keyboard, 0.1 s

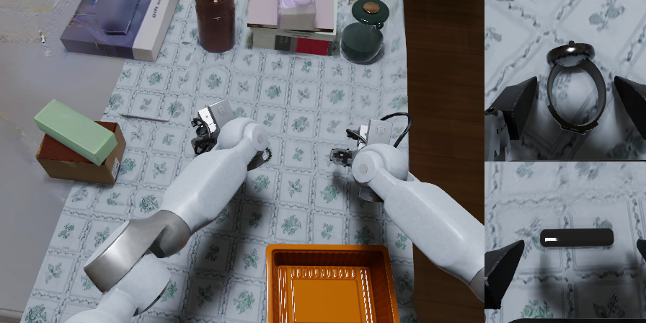R 283 964 581, 11 82 57, 98 0 -20, 97. L -90 999 670, -31 76 57, 88 0 48, 71. Camera 1015, 0 86 51, 100 0 0

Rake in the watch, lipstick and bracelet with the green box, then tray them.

L> f1 x15
